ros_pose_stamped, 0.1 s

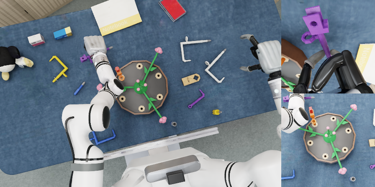R 354 -384 250, 37 58 -73, 91 -5 42, 100, tips -28 71 139, -35 165 137, -30 83 79, -44 83 63, -60 81 54. L 545 154 75, -1 -23 -97, 100 8 -2, 11, tips 15 100 115, 42 112 136, 32 81 77, 43 81 61, 56 86 48. Camera 225 42 1008, 10 -2 -99, -24 -97 0
right_pose: {position: {x: 0.3542, y: -0.3843, z: 0.2502}, orientation: {x: -0.629, y: -0.685, z: -0.362, w: 0.063}}
right_gripper: {position: 0.1000}
right_thumb: {thumb_x: -0.0275, thumb_y: 0.0708, thumb_z: 0.1386}
right_index: {index_x: -0.0347, index_y: 0.1648, index_z: 0.1375}
right_middle: {middle_x: -0.0305, middle_y: 0.0827, middle_z: 0.0791}
right_ring: {ring_x: -0.0442, ring_y: 0.0834, ring_z: 0.0632}
right_little: {little_x: -0.0602, little_y: 0.0810, little_z: 0.0540}
left_pose: {position: {x: 0.5446, y: 0.1540, z: 0.0753}, orientation: {x: 0.673, y: 0.730, z: -0.088, w: 0.077}}
left_gripper: {position: 0.0107}
left_thumb: {thumb_x: 0.0151, thumb_y: 0.1004, thumb_z: 0.1153}
left_index: {index_x: 0.0415, index_y: 0.1125, index_z: 0.1365}
left_middle: {middle_x: 0.0316, middle_y: 0.0805, middle_z: 0.0767}
left_ring: {ring_x: 0.0428, ring_y: 0.0807, ring_z: 0.0613}
left_little: {little_x: 0.0560, little_y: 0.0860, little_z: 0.0483}

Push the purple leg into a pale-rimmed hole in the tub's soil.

right_gripper: {position: 0.0975}
left_pose: {position: {x: 0.5461, y: 0.1538, z: 0.0771}, orientation: {x: 0.675, y: 0.729, z: -0.087, w: 0.077}}
left_gripper: {position: 0.0000}
left_thumb: {thumb_x: 0.0151, thumb_y: 0.1003, thumb_z: 0.1153}
